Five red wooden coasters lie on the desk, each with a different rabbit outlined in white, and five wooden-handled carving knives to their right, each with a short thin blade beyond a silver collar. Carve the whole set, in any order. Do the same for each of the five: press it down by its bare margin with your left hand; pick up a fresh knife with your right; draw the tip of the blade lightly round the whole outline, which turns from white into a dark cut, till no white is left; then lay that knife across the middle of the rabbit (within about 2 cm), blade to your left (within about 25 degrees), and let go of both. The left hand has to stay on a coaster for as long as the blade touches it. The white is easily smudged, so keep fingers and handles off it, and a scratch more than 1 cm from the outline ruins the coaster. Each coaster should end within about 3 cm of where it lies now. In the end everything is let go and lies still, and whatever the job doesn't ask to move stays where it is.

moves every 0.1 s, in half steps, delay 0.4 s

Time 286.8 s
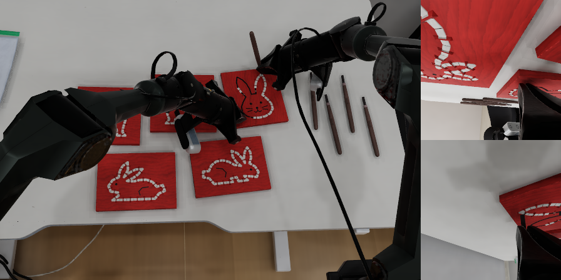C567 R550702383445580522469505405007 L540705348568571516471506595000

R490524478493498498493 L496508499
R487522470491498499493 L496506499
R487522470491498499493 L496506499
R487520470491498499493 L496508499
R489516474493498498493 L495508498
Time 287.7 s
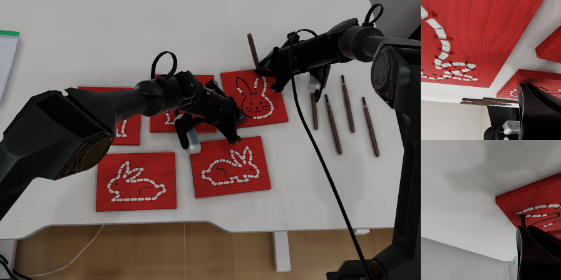C567 R549703382444580521469504405007 L540705348568571516471506595000

R491514467491498499493 L495508498
R491514467491498499493 L496508499
R489514468491498499493 L496508499
R490514465491498499493 L496508499
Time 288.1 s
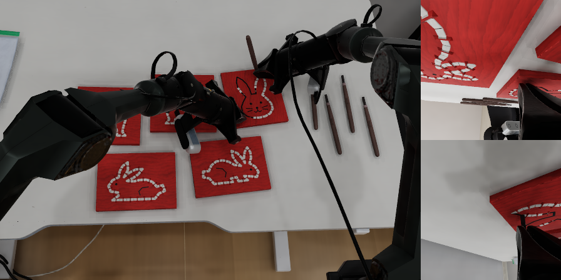C567 R548703380444581520470502405007 L540705348568571516471506595000

R490514465491498499493 L496508499
R492514467491498499493 L496506499
R493514468491498499493 L496508499
R495514468491498499493 L496508499
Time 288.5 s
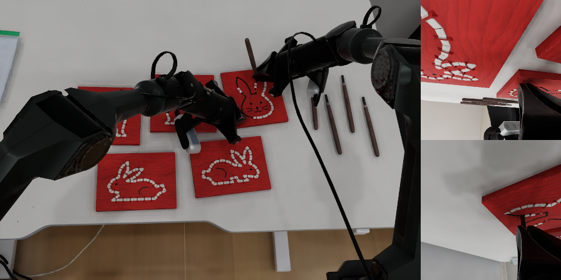C567 R547703378444581518470501404007 L540705348568571516471506595000

R494514466491498499493 L496508499
R496514463491498499493 L496508499
R496514465491498499493 L496506499
R496514465491498499493 L495508498
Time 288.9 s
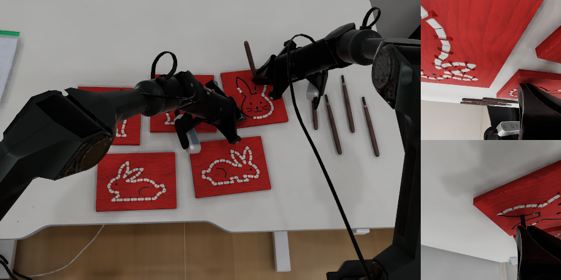C567 R547703376444581516471499404007 L540705348568571516471506595000

R499514466491498499493 L496508499
R498512469491498499493 L496508499
R497512473493498498493 L496506499
R496512478493498498493 L495508498
